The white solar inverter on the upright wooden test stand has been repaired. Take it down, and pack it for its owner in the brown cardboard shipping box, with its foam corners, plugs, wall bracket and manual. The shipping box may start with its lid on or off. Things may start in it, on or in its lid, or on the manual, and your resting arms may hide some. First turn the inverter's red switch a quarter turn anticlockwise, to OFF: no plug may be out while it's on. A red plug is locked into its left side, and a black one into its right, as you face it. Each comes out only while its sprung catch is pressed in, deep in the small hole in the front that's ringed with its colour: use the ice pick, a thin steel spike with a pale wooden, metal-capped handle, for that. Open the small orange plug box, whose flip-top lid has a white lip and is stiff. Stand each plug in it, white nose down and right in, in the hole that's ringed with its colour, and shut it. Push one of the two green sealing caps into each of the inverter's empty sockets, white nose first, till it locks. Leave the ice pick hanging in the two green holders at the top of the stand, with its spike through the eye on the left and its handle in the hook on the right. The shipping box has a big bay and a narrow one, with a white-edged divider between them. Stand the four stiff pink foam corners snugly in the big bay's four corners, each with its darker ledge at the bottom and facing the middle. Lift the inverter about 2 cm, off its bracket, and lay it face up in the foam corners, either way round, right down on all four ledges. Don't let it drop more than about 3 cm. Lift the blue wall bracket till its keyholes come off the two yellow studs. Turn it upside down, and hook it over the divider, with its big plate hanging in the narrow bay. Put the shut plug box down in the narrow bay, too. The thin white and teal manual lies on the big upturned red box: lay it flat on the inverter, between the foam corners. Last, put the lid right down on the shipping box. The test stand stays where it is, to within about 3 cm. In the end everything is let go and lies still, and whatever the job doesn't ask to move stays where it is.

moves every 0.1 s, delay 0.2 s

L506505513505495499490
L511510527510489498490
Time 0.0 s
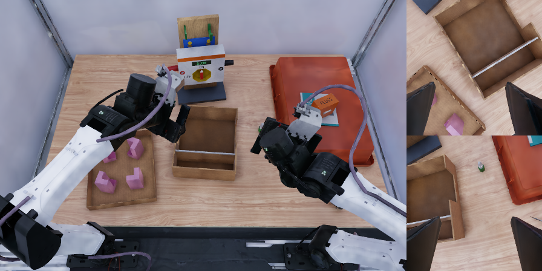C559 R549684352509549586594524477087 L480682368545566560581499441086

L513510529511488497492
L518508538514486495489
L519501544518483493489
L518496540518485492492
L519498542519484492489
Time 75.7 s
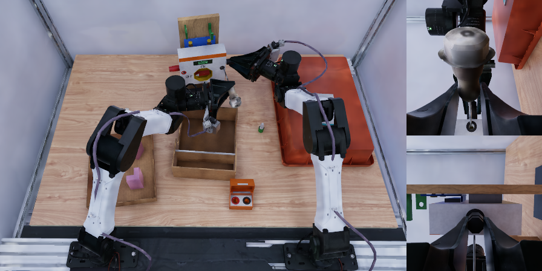C559 R525697438420499560500600500018 L526697406599501512499600499024

L498501502
L498501502
L498501502
L498501502
L498501502
L498501502
R508500501 L497501502
R517500501 L496501503
R526497491500500499490 L497501498
R534494480500501498490 L498501493
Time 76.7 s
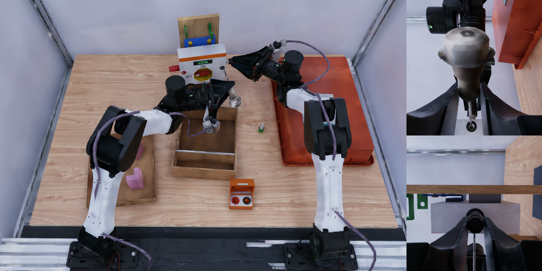C559 R527697438420499560500600500018 L526697406599501512500600499024

R531493475500501497490 L499501491
R521477463502500495490 L501500487
R511457458507499493490 L504496483
R507451451507499492490 L506496480
R505457460507499493490 L507495480
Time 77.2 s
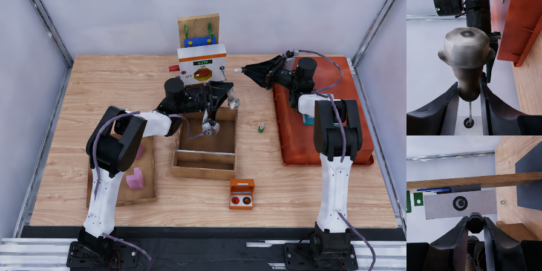C559 R538702431422507562503600493018 L524698406599500515500600502024

R507469460504501491490 L510495471497502500490
R508483459501502489490 L512495462497503500490
R508492451497503488490 L515495452496504500490
R507490460499503489490 L516495456496505500490
R507488460500504488490 L517492464497506500490
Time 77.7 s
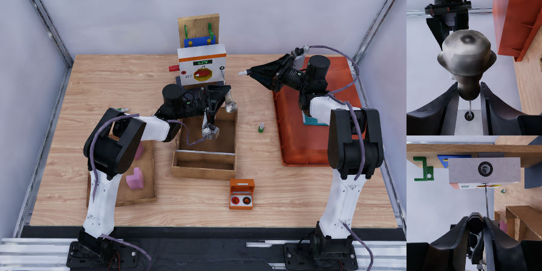C559 R540690416422512561513599497018 L523699402598500520499600502024

R508491459500505487490 L515484474500507498490
R509498451497506485490 L513479478501507497490
R507498459498504487490 L513479477501508497490
R506498458498504486490 L513479477501508497490
R504503456497504485490 L514479476501509498490
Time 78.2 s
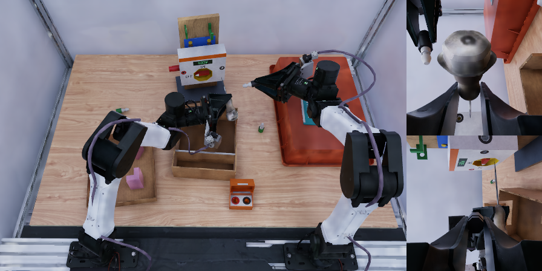C559 R542684401427522565527596497018 L523702399598503522497600498024

R503509448495505483490 L513481478502508498490
R503508456496504486490 L510487483501507498490
R501506455496504485490 L505499490499504500490
R502511455495505484490 L501508497
R503517448493506481490 L499509500
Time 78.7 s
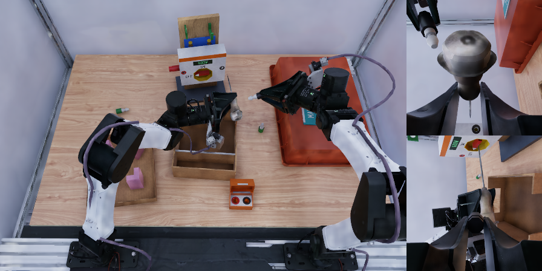C559 R544680388435532569541591496018 L527695393599499515501600501024

R503515458495505485490 L500507502
R505515458495505484490 L500506502
R506519458494506482490 L500505502
R505523453493507480490 L500506502
R504521448494507479490 L500505502
